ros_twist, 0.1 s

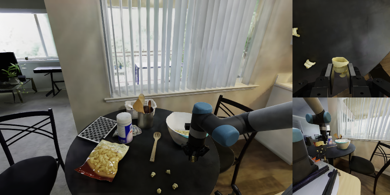R 343 156 169, 1 0 -100, -36 -93 0, 18. Camera -97 527 744, 88 -25 -41, -27 -96 0

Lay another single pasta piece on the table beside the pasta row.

twist: {linear: {x: -0.020, y: 0.011, z: -0.281}, angular: {x: -0.04, y: 0.00, z: -0.40}}
gripper: {position: 0.018}
